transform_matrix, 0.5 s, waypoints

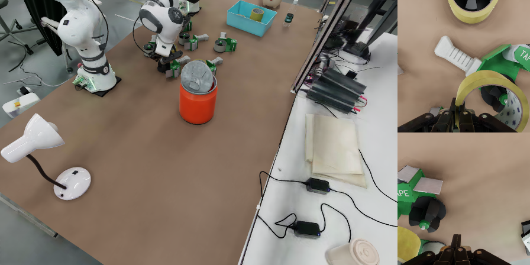R 229 -320 129, -46 16 -88, -36 -93 1, 0. L 222 -144 120, 0 0 -100, 15 -99 0, 8. Camera 850 -1141 863, -22 54 -81, 89 45 6
right matrix: 0.813 -0.364 -0.455 0.229 -0.325 -0.931 0.164 -0.320 -0.484 0.015 -0.875 0.129; gripper: 0.000
left matrix: 0.988 0.154 -0.001 0.222 0.154 -0.988 0.003 -0.144 -0.001 -0.004 -1.000 0.120; gripper: 0.008

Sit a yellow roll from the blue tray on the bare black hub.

right matrix: 0.812 -0.364 -0.456 0.229 -0.324 -0.931 0.165 -0.319 -0.485 0.014 -0.875 0.129
left matrix: 0.987 0.160 0.000 0.218 0.160 -0.987 0.002 -0.174 0.000 -0.002 -1.000 0.118; gripper: 0.000
